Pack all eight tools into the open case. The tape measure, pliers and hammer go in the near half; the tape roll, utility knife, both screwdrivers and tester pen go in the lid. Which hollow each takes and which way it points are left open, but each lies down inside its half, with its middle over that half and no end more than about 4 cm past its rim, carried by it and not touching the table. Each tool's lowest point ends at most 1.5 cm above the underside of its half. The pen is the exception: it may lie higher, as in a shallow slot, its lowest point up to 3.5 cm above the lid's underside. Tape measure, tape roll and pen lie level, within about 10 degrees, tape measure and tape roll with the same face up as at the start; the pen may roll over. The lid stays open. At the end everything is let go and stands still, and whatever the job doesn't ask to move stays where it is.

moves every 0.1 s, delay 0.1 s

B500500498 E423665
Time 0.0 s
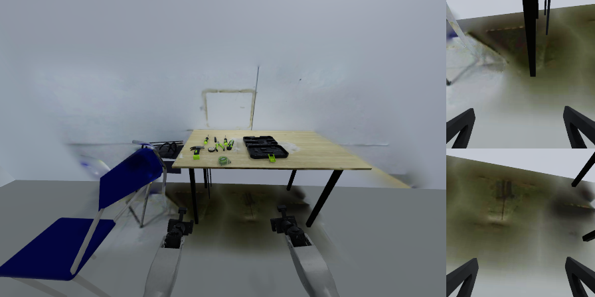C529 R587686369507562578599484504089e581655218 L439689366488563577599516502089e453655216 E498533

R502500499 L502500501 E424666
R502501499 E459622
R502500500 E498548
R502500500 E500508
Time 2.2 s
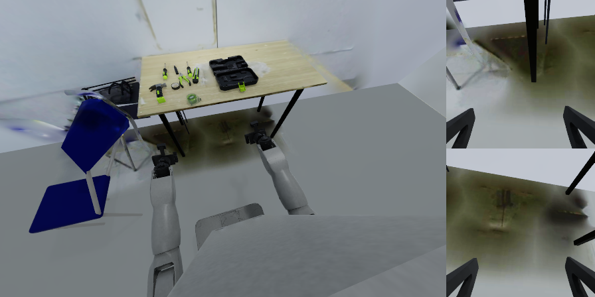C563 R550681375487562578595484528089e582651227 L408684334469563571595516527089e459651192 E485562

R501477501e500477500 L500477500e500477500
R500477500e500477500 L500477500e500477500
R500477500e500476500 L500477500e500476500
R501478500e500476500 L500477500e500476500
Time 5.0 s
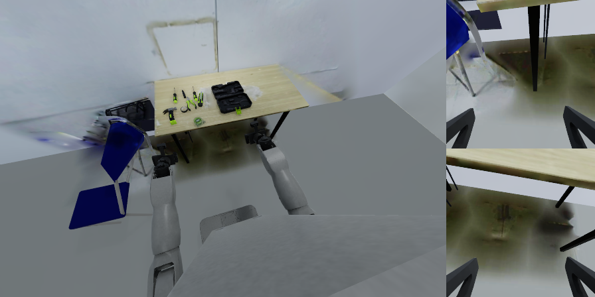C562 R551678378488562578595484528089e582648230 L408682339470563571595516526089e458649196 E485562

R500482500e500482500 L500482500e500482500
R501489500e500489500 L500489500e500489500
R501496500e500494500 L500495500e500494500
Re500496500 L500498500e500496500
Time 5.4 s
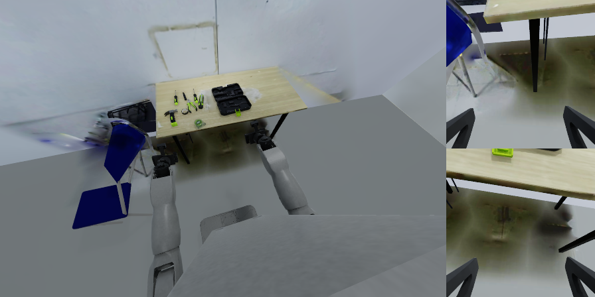C562 R554680376487561578595484529089e587650228 L412684335469563571595516527089e463650193 E485562

Re500497500 Le500497500
Re500497500 Le500497500
L500498500
L500498500
L501498500
L501498500
L500498500
L499498500
L500498500
L500498500
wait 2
L501498500
hold
L500498500
R500491500e500491500 L500491500e500491500
R500484500e500484500 L500484500e500484500
R500479500e500479500 L500479500e500479500
R500477500e500477500 L500477500e500477500
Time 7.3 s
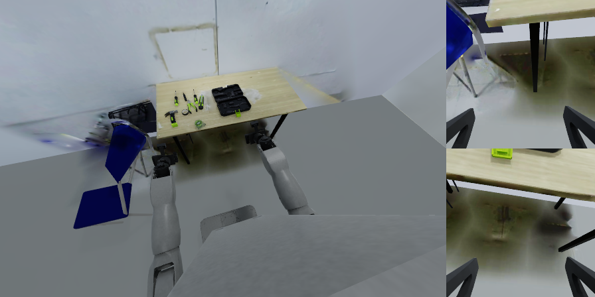C562 R553679379487562577595484529089e585648231 L411682338469563571595516527089e462648196 E485562

R499476500e500477500 L500476500e500477500
R499476501e500477500 L500476500e500477500
R500476500e500477500 L500477500e500477500
R499477500e500477500 L500477500e500477500
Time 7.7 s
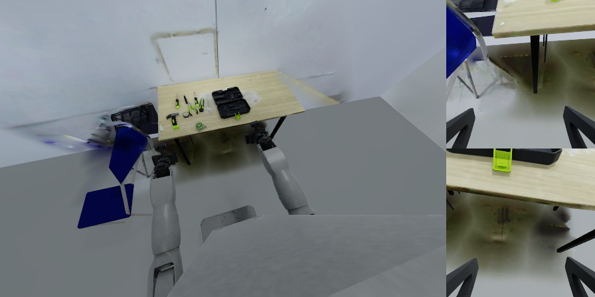C562 R549680376487562578595484528089e581650229 L407683337469563571595516527089e457650194 E485562

R500477500e500477500 L500477500e500477500
R500476500e500476500 L500477500e500476500
R499477500e500476500 L500477500e500476500
R499476500e500476500 L500477500e500476500
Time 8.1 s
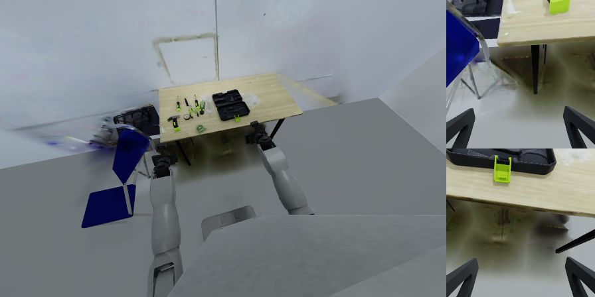C562 R549679377486562577594484529089e583649229 L408682336468563571595516528089e460649194 E485562

R500476500e500477500 L500477500e500477500
R499476500e500477500 L500477500e500477500
R499477500e500477500 L500477500e500477500
R500476500e500477500 L500477500e500477500
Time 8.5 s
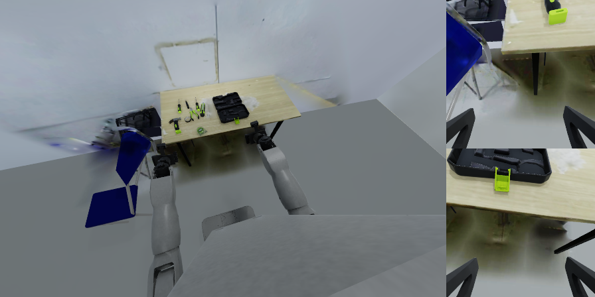C562 R551680376486562577594484529089e584650229 L409683335468563571595516528089e461650194 E485562

R500477500e500477500 L500477500e500477500
R500477500e500477500 L500477500e500477500
R500476500e500476500 L500477500e500476500
R500477500e500476500 L500477500e500476500
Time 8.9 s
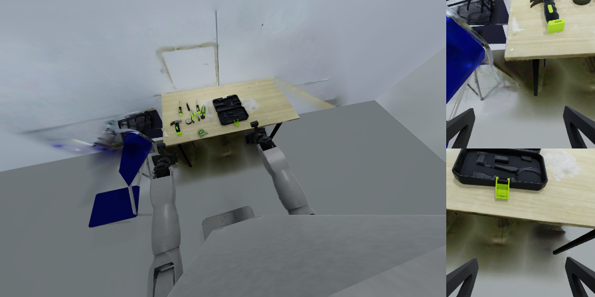C562 R551681376487562577594484529089e585651229 L410684336469563571595516528089e461651194 E485562

R499476500e500476500 L500477500e500476500
R499476500e500477500 L500477500e500477500
R499476500e500477500 L500476500e500477500
R500477500e500477500 L499476500e500477500
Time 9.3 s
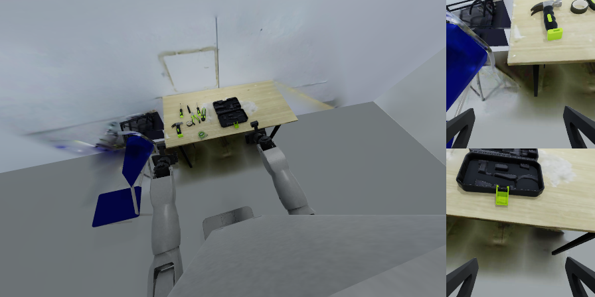C562 R548680375488562578595484528089e579649227 L406683336470563571595516526089e455650194 E485562

R500477500e500477500 L500477500e500477500
R500479500e500479500 L500479500e500479500
R500486500e500486500 L500486500e500486500
R500492500e500492500 L500492500e500492500
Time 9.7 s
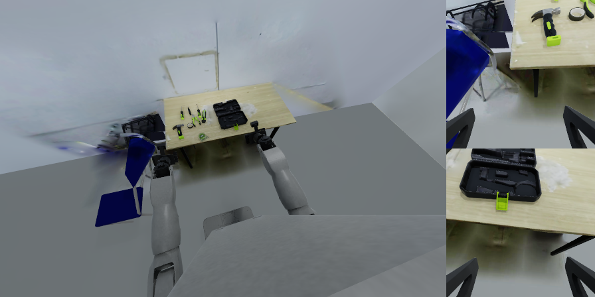C562 R551680378487562578595484528089e584650230 L409683338469563571595516527089e460650196 E485562

R500497500e500496500 L500497500e500496500
R499498500e500497500 L500498500e500497500
Re500498500 L500498500e500498500
R500498500 L500498500
L500498500
L500498500
L499498499
L500498500
hold
R499498500
L499498500
L500498500
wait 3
L499498500
B505501502
B510503504
L500498500 B514504506
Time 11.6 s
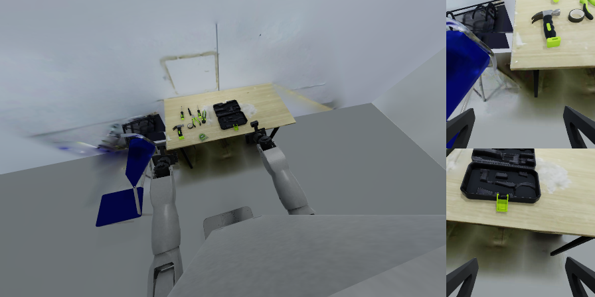C562 R551681378487562578595484528089e584651230 L409684338469563571595516527089e460651196 E485562

L500498500 B518505506
L500498500 B519505507
L500498500 B520506507
B520506507
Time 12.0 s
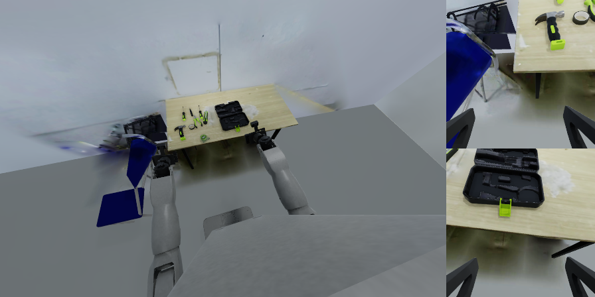C562 R548677376488562578595484527089e579647228 L405680337470563571595516526089e455647195 E485562

B520506506
B520506506
L500498500 B519506507
L500498500 B519506507
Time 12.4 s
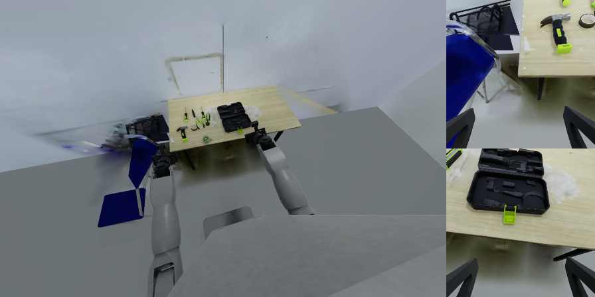C562 R549683378487562578595484528089e581653230 L407686338469563571595516527089e457653196 E485562

L500498500 B519506507
L500498500 B520505507
B520505507
B520505507
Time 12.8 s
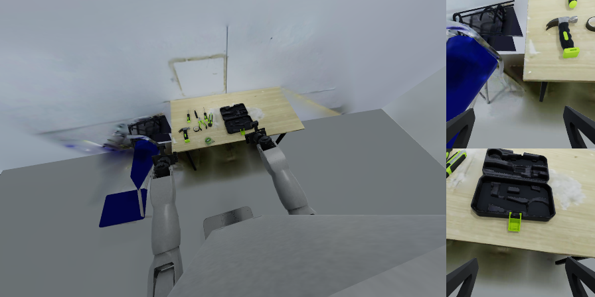C561 R548677381486562577594484529089e582647233 L407680339468563571595516528089e459647198 E485562

B520506507
B520506507
B520506507
B520506507
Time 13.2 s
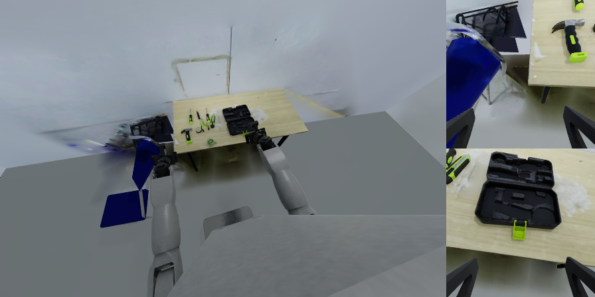C562 R549679376487562578595484528089e581649228 L407683337469563571595516527089e457649195 E485562

B519506507
B519506506
B519506506
L500498500 B520506507
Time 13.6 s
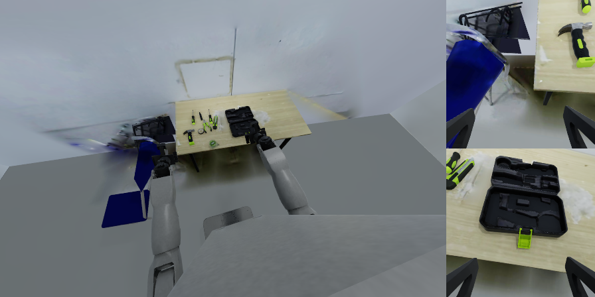C562 R555681376487562578595484528089e587651228 L413684337469563571595516527089e463651195 E485562

L500498500 B520506507
B520506507
L500498500 B520505507
B520505507
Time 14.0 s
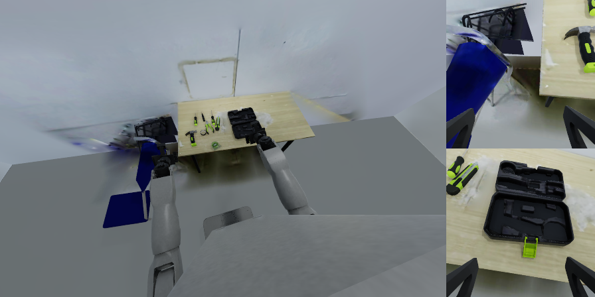C562 R551681377487562578595484529089e584651229 L409684337469563571595516527089e460651195 E485562

B520505507
B519506507
B519506507
B519506507
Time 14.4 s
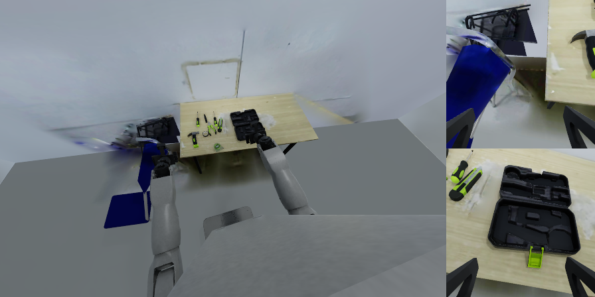C562 R548680376487562578595484528089e580650228 L406683335469563571595516527089e457650193 E485562

B520506506
B520506506
B520506507
B520506507
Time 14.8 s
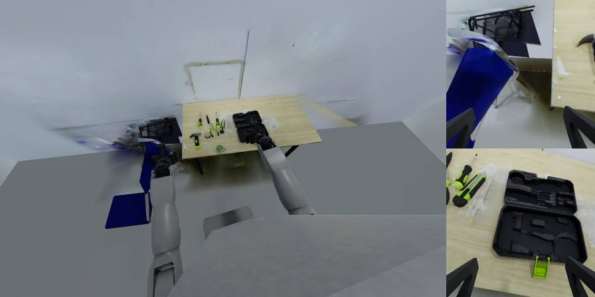C562 R554683381486562577594484529089e588653234 L412686340468563571595516528089e465653198 E485562

L500498500 B520505507
B520505507
B520505507
L500498500 B520506507
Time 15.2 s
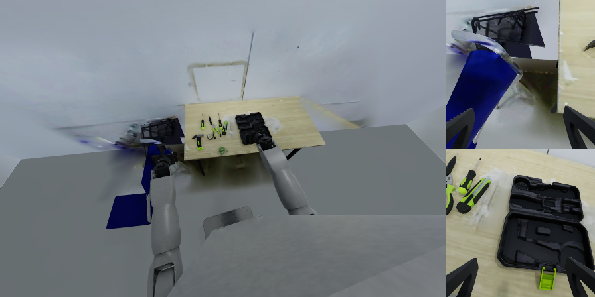C562 R546681379487562578595484528089e578651231 L404684340469563571595516527089e454651197 E485562

L500498500 B519506507
B519506507
L500498500 B519506507
L500498500 B520506506
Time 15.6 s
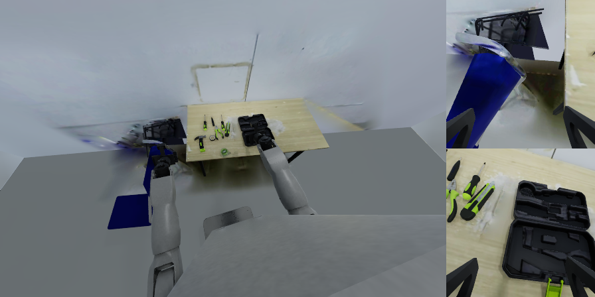C562 R546678375486562578594484529089e579648227 L404681334469563571595516528089e456648193 E485562

L500498500 B520505507
L500498500 B520505507
L500498500 B520505507
L500498500 B520506507
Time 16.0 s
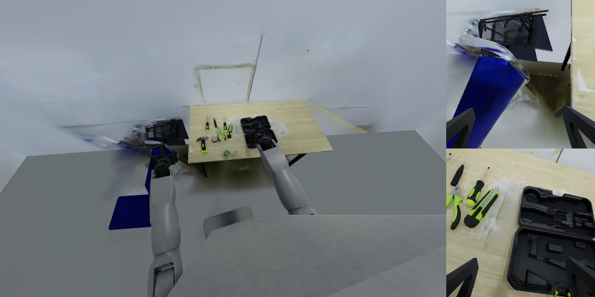C562 R548680378487562578595484528089e581650230 L406683338469563571595516527089e457650196 E485562

L500498500 B520506507
L500498500 B520506507
B520506507
B520505507
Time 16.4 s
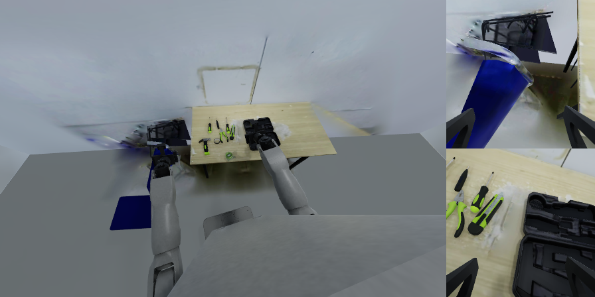C562 R551681377487562578595484529089e584651230 L409685337469563571595516527089e461652195 E485562

L500498500 B519505507
L500498500 B519505507
B519506506
L500498500 B520506506
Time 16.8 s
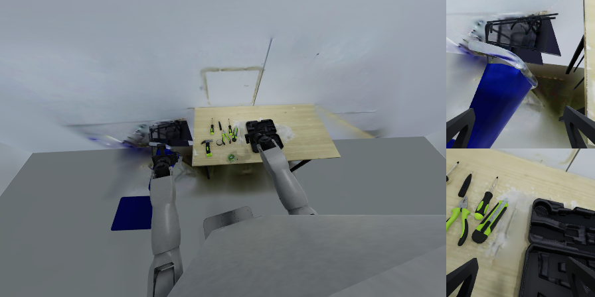C562 R550680378487562578595484529089e583650230 L408683338469563571595516527089e459650196 E485562

B520506507
B520506507
L500498500 B520505507
L500498500 B520505507
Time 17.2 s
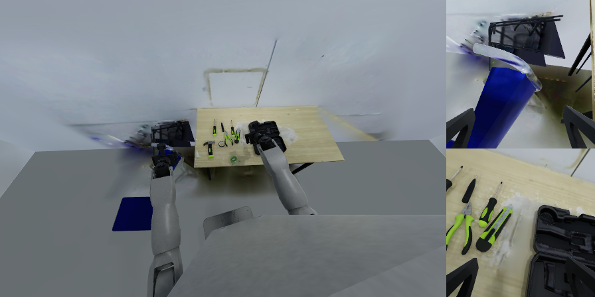C563 R550682375487562578595484528089e582652227 L408685336469563571595516527089e458652194 E485562

L500498500 B520505507
L500498500 B520506507
L500498500 B520506507
L500498501 B520506507
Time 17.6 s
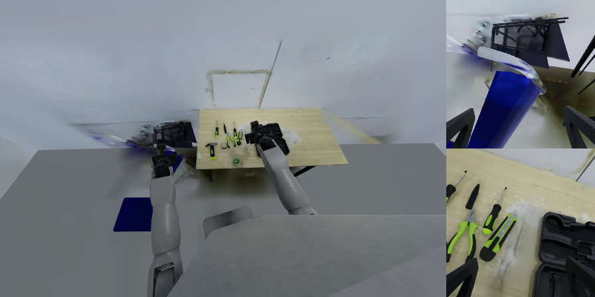C562 R550681378486562577594484529089e584651230 L408685336468563571595516528089e461652194 E485562

L500498501 B520506507
B520505506
B520505506
B520505507
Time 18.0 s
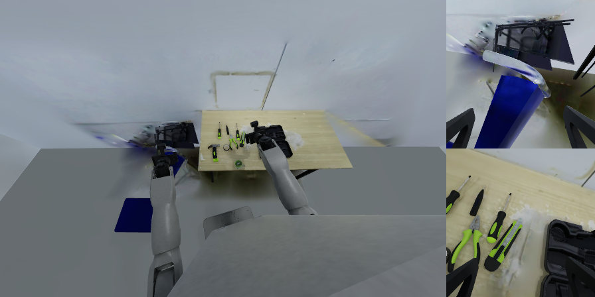C563 R551679375487562578595484528089e584649227 L409683334469563571595516527089e460650192 E485562

B520506507
B520506507
B520506507
L500498500 B520505507
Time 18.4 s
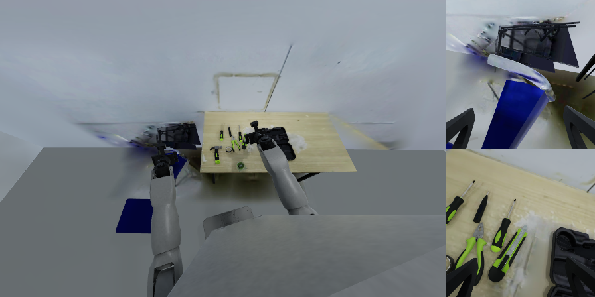C562 R549682377486562578594484529089e582651229 L407685336469563571595516528089e459652194 E485562

L500498500 B520505507
B520505507
B519505507
B519506507
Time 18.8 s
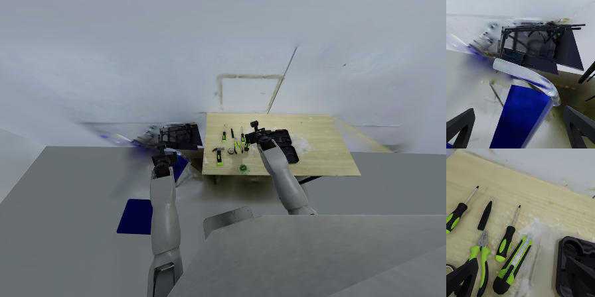C562 R550679378487562578595484528089e582649230 L408683338469563571595516527089e458650196 E485562

B519506506
L500498500 B520506506
L500498500 B520506507
B520505507
